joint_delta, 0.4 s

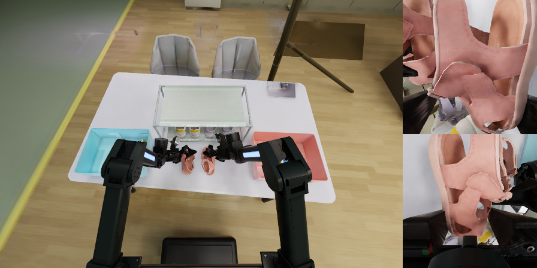R joints 15 140 73 8 -34 28, 426 -42 77, 22 67 -71, 3 73 69, 49. L joints -8 155 80 25 50 -32, 443 47 41, 24 -82 -52, 2 54 -84, 81. Camera 151 -1 859, 45 -1 -89, -2 -100 0

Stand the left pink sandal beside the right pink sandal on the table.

R522563559468556520459 L511486469530509501503
